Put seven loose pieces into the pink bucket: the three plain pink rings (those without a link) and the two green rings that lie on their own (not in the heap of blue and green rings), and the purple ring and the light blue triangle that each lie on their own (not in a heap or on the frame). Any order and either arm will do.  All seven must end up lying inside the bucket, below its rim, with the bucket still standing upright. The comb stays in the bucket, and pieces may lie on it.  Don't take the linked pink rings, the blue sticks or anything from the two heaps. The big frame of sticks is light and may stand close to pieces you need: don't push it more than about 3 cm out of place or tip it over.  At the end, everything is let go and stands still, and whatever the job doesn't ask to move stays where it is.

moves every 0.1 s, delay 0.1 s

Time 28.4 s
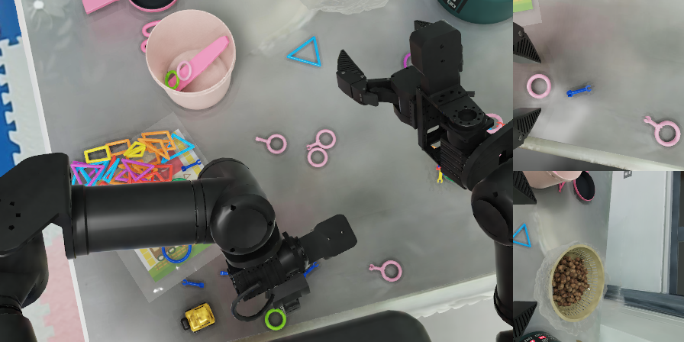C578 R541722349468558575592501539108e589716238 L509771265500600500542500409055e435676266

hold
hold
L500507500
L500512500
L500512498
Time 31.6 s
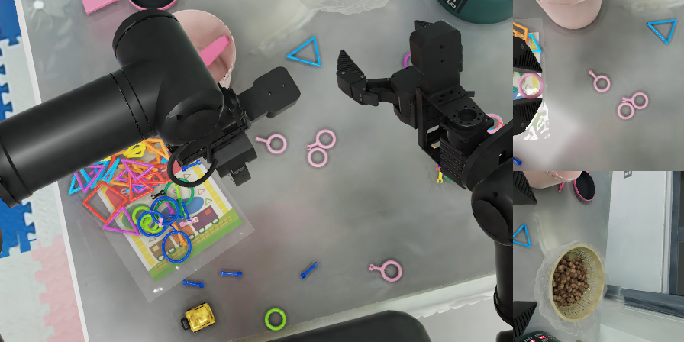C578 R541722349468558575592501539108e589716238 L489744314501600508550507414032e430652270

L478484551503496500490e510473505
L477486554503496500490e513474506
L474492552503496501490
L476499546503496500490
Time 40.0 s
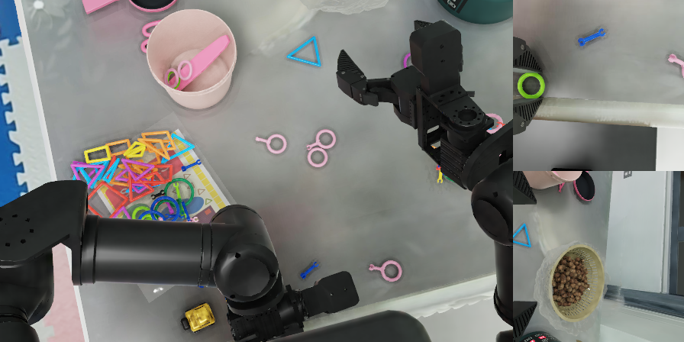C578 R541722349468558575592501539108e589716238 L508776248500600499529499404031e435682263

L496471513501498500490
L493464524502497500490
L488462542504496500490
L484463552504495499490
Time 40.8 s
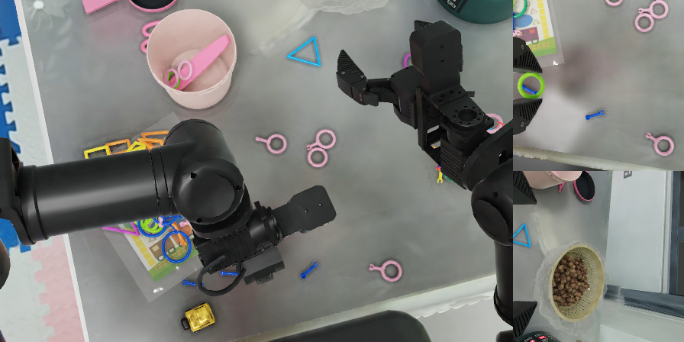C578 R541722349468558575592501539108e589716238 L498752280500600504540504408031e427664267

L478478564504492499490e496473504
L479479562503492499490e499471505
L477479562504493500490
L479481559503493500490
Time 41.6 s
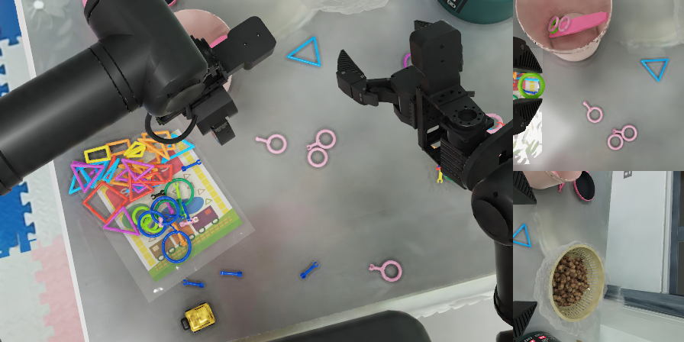C578 R541722349468558575592501539108e589716238 L483739329502599511557508418031e431649271

L478505548503494500490
L482512540503495500490
L484525531502495500490
L488535526502495499490
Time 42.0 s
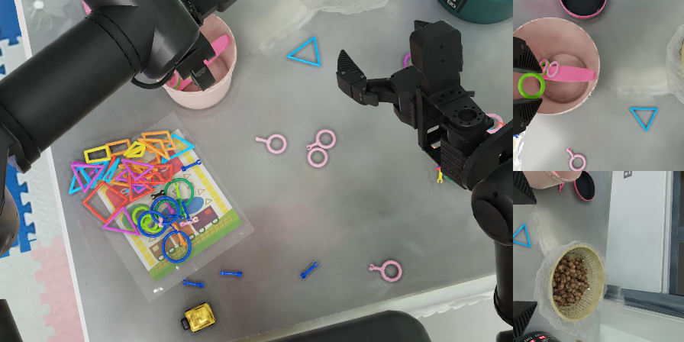C578 R541722349468558575592501539108e589716238 L476744347502599516563511423031e438649274

L490537515501496499490
L493533508501497500490
L497525504
L499519502e506518499
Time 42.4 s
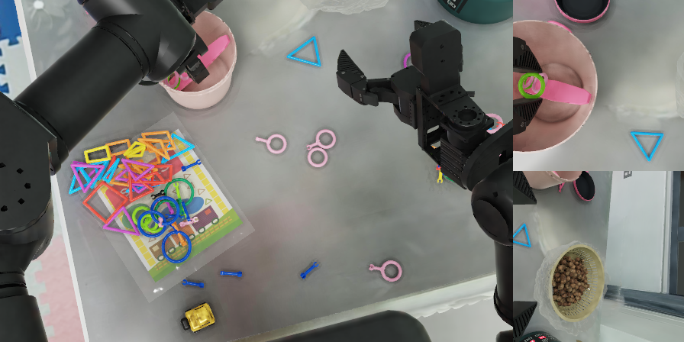C578 R541722349468558575592501539108e589716238 L474757352501598517566512426031e443657274

L500513501e503515498
L504510498
L502505500500500499514
L501503501500500499512
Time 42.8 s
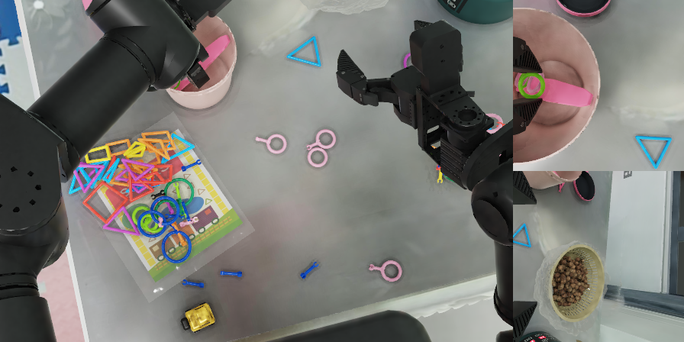C578 R541722349468558575592501539108e589716238 L473761352501598517566512426032e445661274

L501501501500500500509
hold
hold
hold
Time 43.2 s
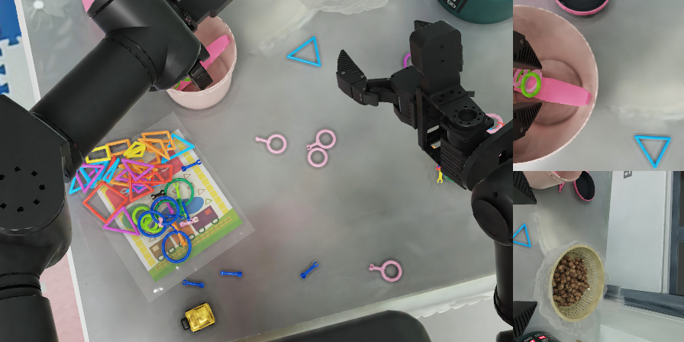C578 R541722349468558575592501539108e589716238 L474762352502599517566512426041e445661274

hold
L499492500
L499484500
L497468499
L494458496501499499500
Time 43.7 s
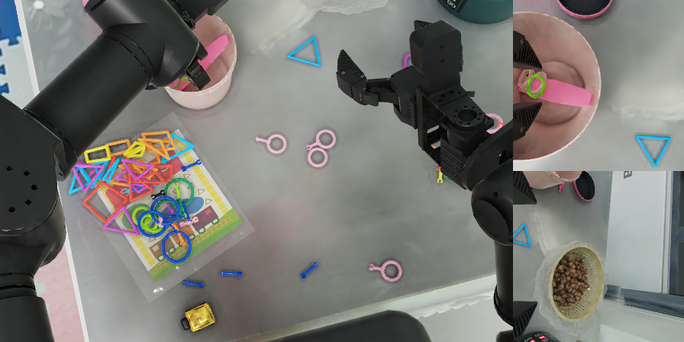C578 R541722349468558575592501539108e589716238 L473756351501599516566512426041e441658273

L487455491501498499500
L483458485
L476466476501498499500
L472473469e453492476
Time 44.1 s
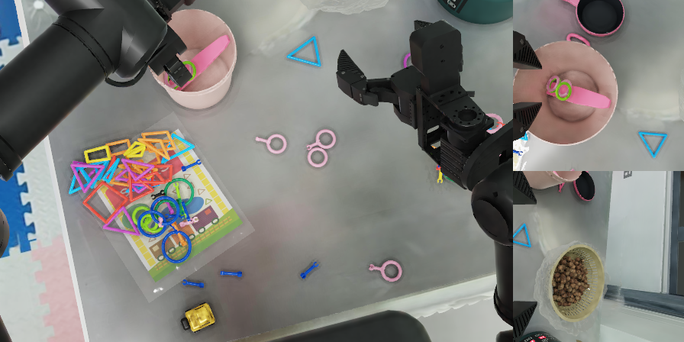C578 R541722349468558575592501539108e589716238 L464740344501599517569512429041e427650269

L466482461500498499500
L465486456501498499500
L461490453501498499500
L462493452500498499500
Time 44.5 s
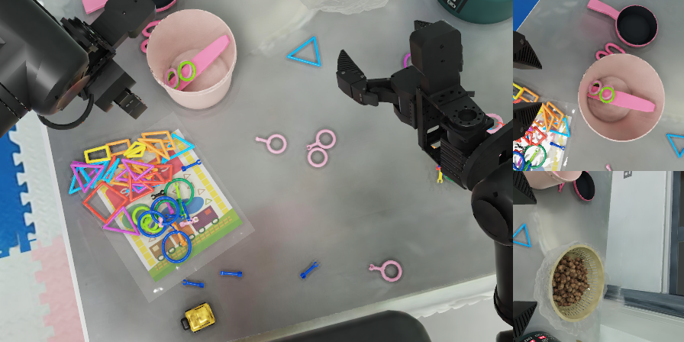C578 R541722349468558575592501539108e589716238 L447735327501598518572512431041e407648255

L461494452500498500500
L461494453501498500500e466489448
L464494457e472488449
L466495461500498500500
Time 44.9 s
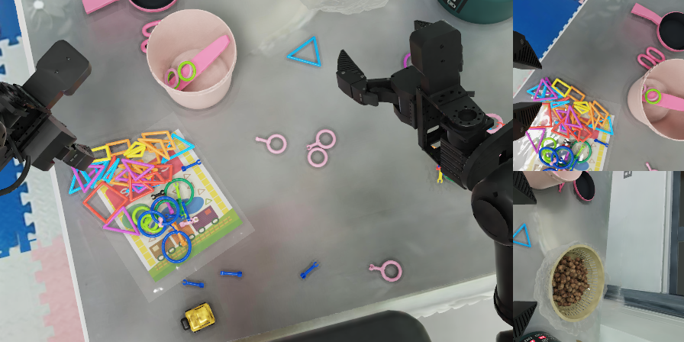C578 R541722349468558575592501539108e589716238 L430733308500598518574512434041e393647236

L475496470
L481496477
L488497484501500499500
L491498488
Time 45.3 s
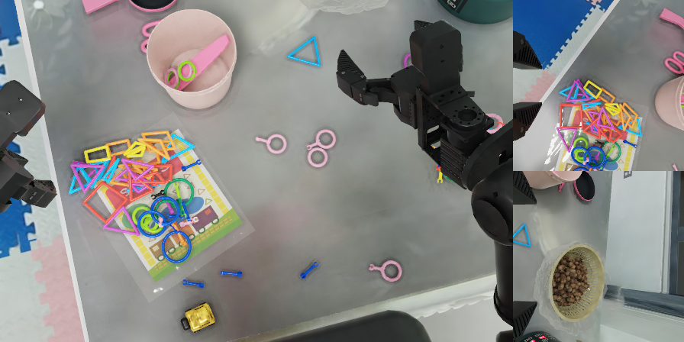C578 R541722349468558575592501539108e589716238 L420732298500598518576511436041e387646222

L495498492
L497498494
L499498498
hold
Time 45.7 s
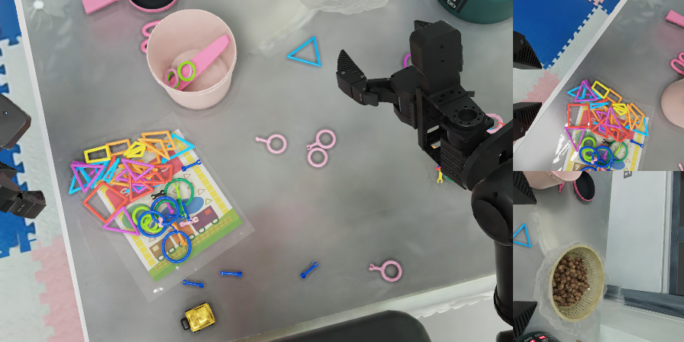C578 R541722349468558575592501539108e589716238 L418732295501598518576511436041e386646218

hold
hold
R499502498498501500500
R498504495496501500500
R496504494496501500494
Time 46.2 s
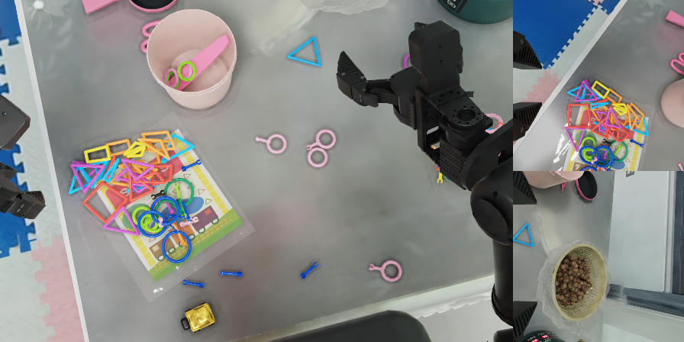C578 R541724348469561573592501538108e588717239 L419732296501598518576511436041e386646218

R496503495496501500494e494500508
R495504493494502501485e506497514
R499507494493503500488
R501509494492503499475
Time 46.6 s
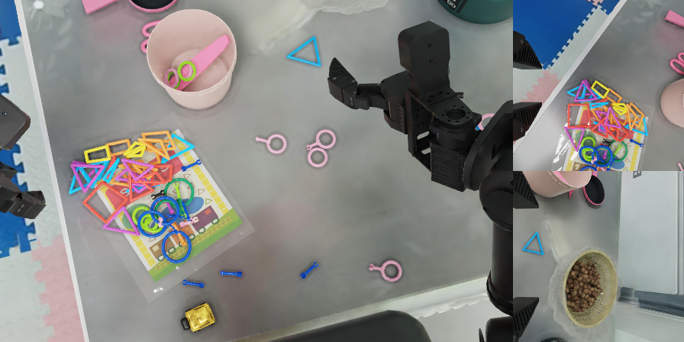C578 R539726344470566569593505535096e586716243 L419731296501598518576511435041e386646218

R498510492492503499480
R497512490490503499468
R493513487489503499476e499497514
R492513488489503499476e505496513
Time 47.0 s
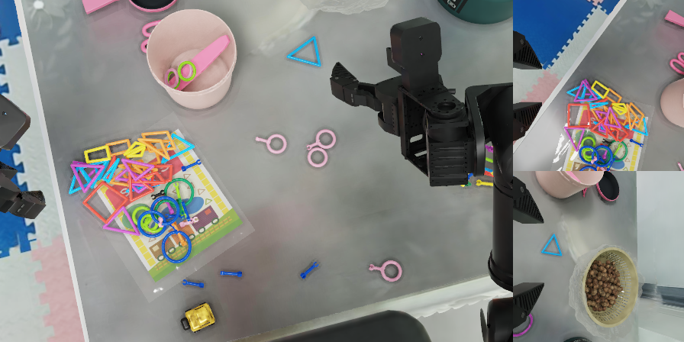C578 R538730340475575561595508530063e587715248 L419731296501598518576511435041e386646218

R493514487489503498485
R494513488490503498492
R494512489491503498500e524490513
R495511489491503498500e540482519
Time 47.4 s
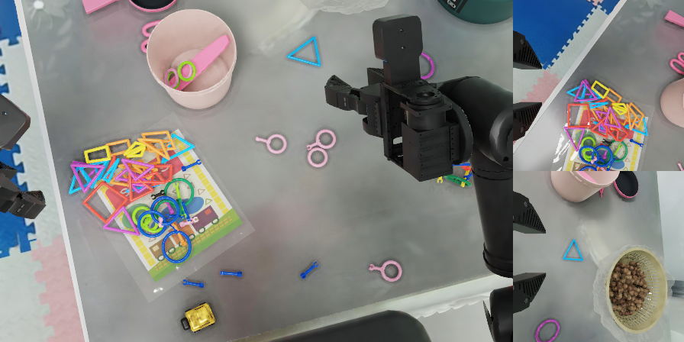C578 R534735335478584550597512523050e591712253 L419731296501598518576511435041e386646218

R497512488491502497500
R496513487490503496500
R496513487490503496500e530473528
R497515487490503495500
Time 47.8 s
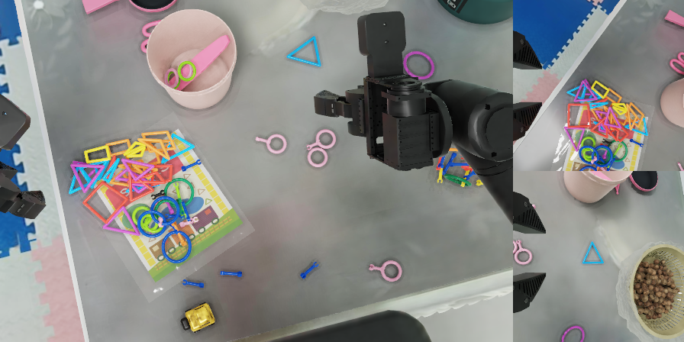C578 R532740330483591538598512516050e603704262 L419731296501598518576511435041e386646218

R496516486489504496500
R495519484486505495500e510470533
R495522483485506494500e504469536
R496531483484507491500
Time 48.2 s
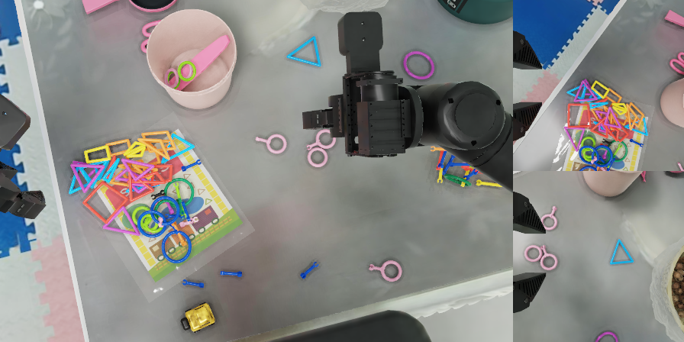C578 R529748322490598520599509506050e607695273 L419731296501598518576511435041e386646218

R494539481483507491500
R493537486487505494500
R495532493493502497500
R497524496496501499500e495494509
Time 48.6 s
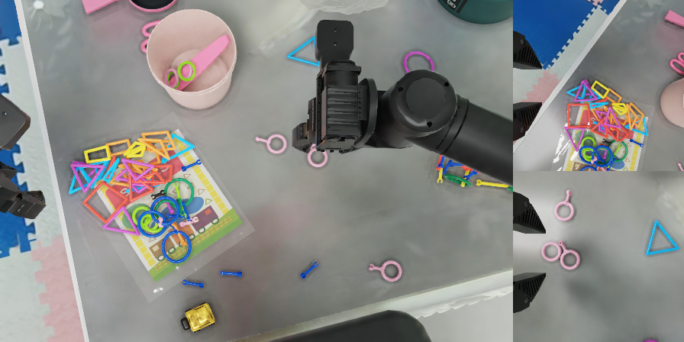C578 R527762317499600502600501498050e603692280 L419731296501598518576511435041e386646218

R499519497e499490510
R503512502
R503510502
R502505502
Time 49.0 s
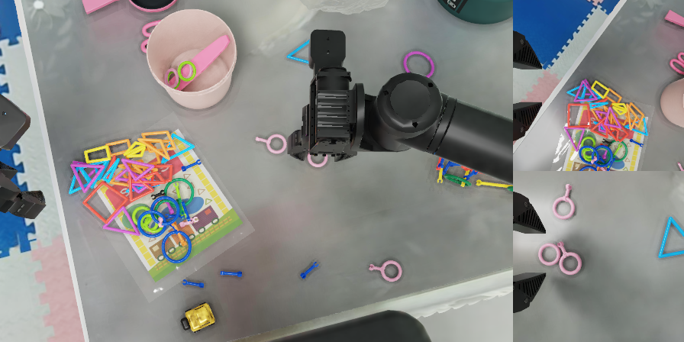C578 R527768316500600500600500497050e602690282 L419731296501598518576511435041e386646218

Re500495505
Re500495505
R502500501
hold
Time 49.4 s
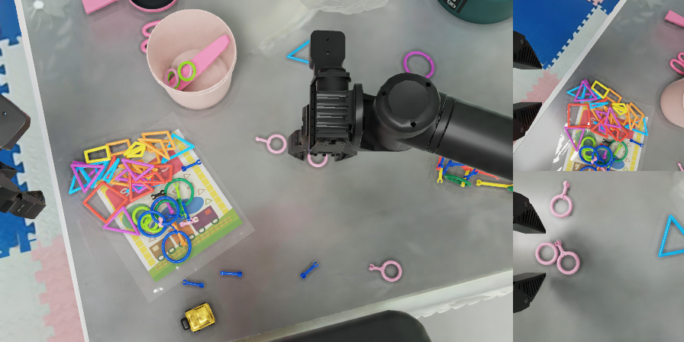C578 R527769316500600500600500497050e602689283 L419731296501598518576511435041e386646218

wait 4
R500502500
R500505499
R500508499
R500507499e499494506
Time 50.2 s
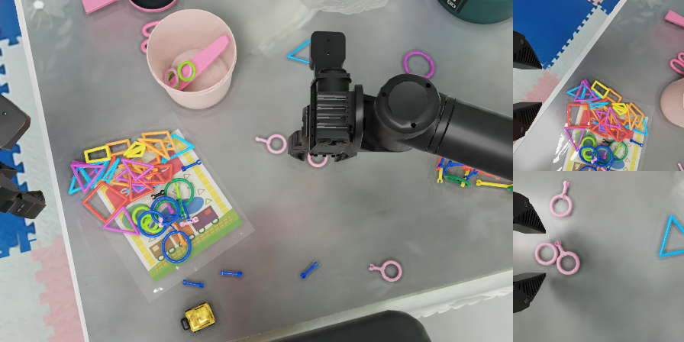C578 R527770316500600500600500497050e602689283 L419731296501598518576511435041e386646218

R499507498e498492507
R501506501
R501507500
R501506500
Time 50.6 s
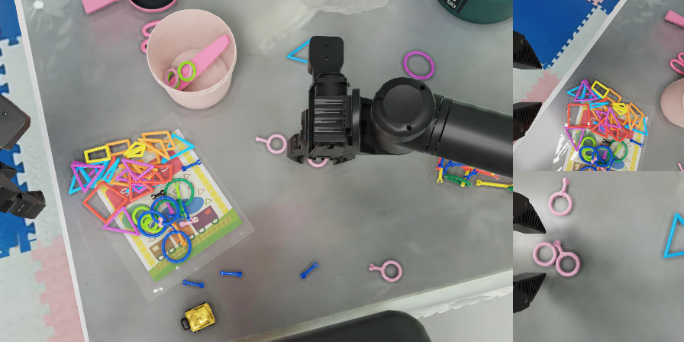C578 R527772316500600500600500497050e602688284 L419731296501598518576511435041e386646218

R499506499
R499506499e497495505
R498506499e497494506
R501504501
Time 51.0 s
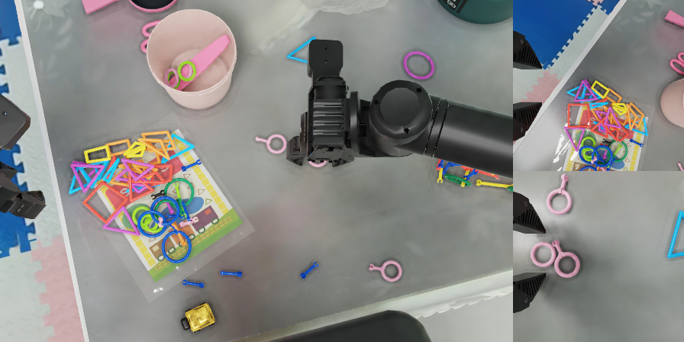C578 R526775315499600500600501498050e601687285 L419731296501598518576511435041e386646218

R502503501
R501503501
R501504501
R501504501e498495505
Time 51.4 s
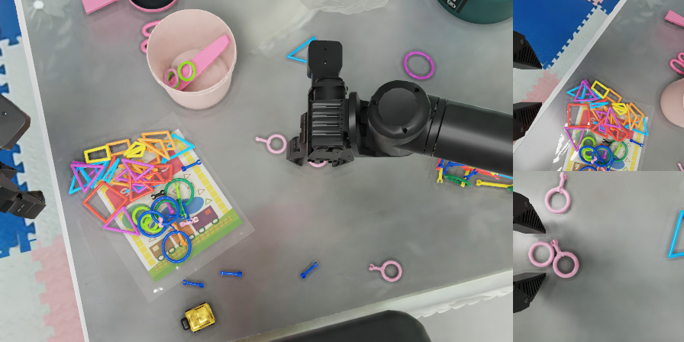C578 R527776316500600500600500497050e601686286 L419731296501598518576511435041e386646218

R500504500e498494505
R502502501
R501503501
R501503501
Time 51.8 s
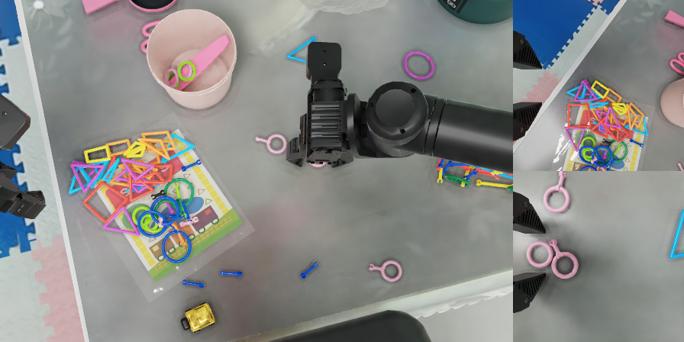C578 R526777315499600500600501497050e601685287 L419731296501598518576511435041e386646218

R500503501
R499503500
R499504500
R498504499e497496504
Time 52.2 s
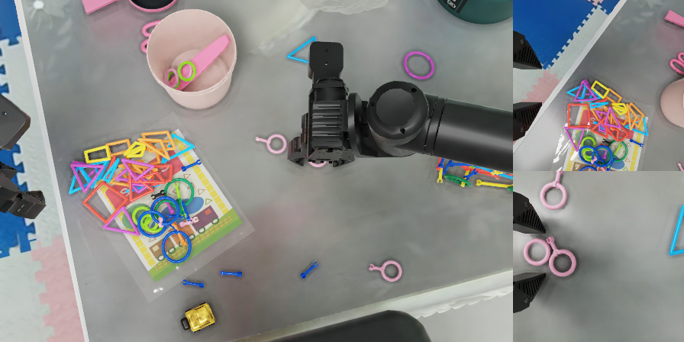C578 R527778316500600500600500497050e601685287 L419731296501598518576511435041e386646218

R498504498e497496504
R500500500
R500500500
hold
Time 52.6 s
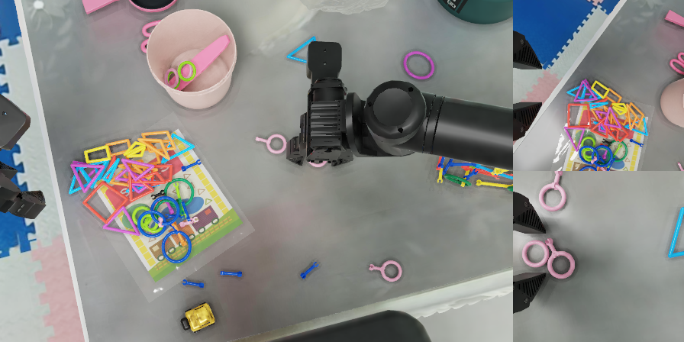C578 R526778316500600500600500497050e600684288 L419731296501598518576511435041e386646218

hold
R500500500500500500495
R500500500500500500495
R500499500500500500460
R500499499500500500460
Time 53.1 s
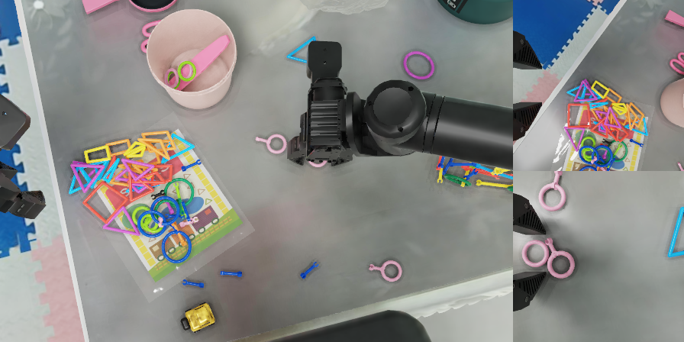C578 R527777317500600500600500497038e600684288 L419731296501598518576511435041e386646218

R500501499500500500463
R500501498500500500469
R500501499500500500469
R501501499500500500469
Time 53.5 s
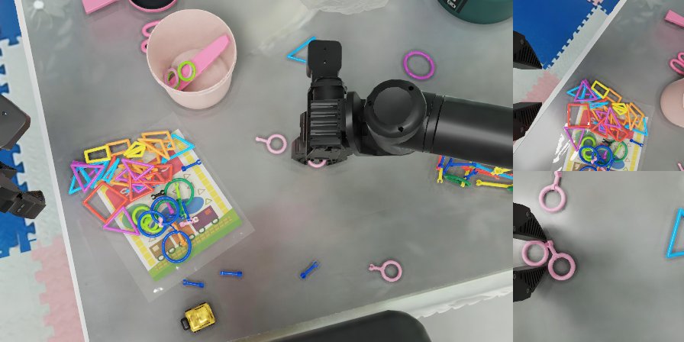C578 R527777316500600501600500497032e601683288 L419731296501598518576511435041e386646218

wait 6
R501493499
R501484499
R492468505500494502490
R485456511501489504490
R476454519502483506490
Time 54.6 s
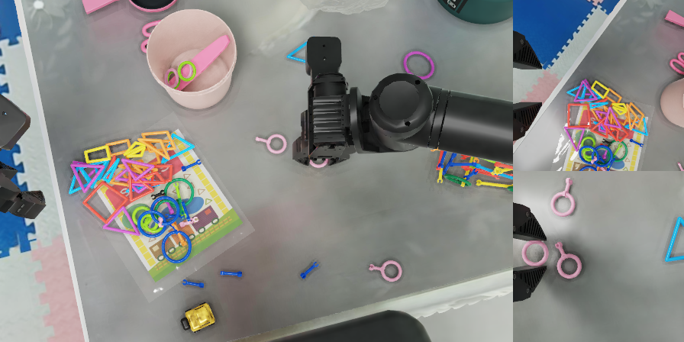C578 R525767317498600500600502505032e601680290 L419731296501598518576511435041e386646218

R472458522503478506490
R467464525504475507490
R464468524504474507490
R466473525504475506490
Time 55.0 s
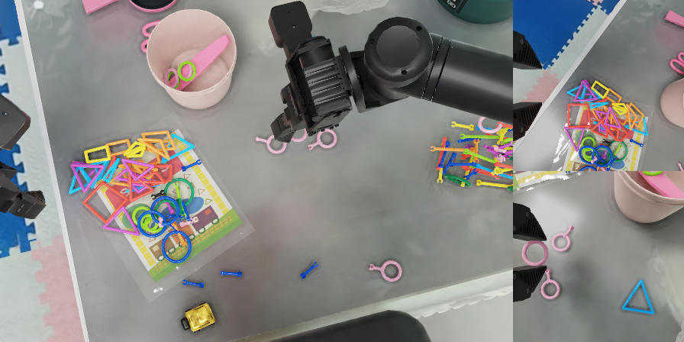C578 R514753325489599501591510540032e594672297 L419731296501598518576511435041e386646218

R466475524505475505490
R467477524506475505490
R467478522506476505490
R471481520505480504490
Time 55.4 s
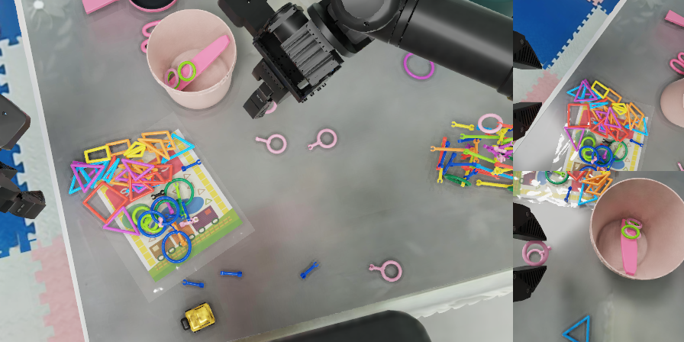C578 R501746334481598502570512570032e581665302 L419731296501598518576511435041e386646218

R473483517504482504490
R476487514504484504490
R477488513505486503490
R478491512505485503490
